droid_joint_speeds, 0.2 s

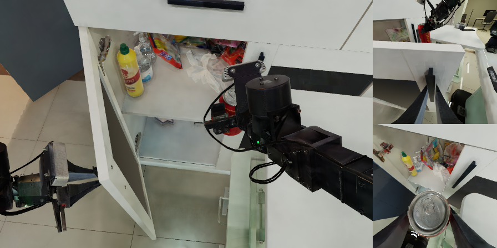R joints 30 94 55 1 8 5, 408 -104 365, 72 26 -64, 35 -94 1, 66. L joints -1 71 10 23 58 36, 229 152 333, 39 -86 -34, -91 -41 0, 13. Camera 76 -38 863, 48 6 -87, 11 -99 0

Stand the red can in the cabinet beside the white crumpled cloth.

[0.06, 0.32, 0.09, 0.24, 0.03, 0.03, 0.43, 0.00, 0.00, 0.00, 0.00, 0.00, 0.00, 1.00]
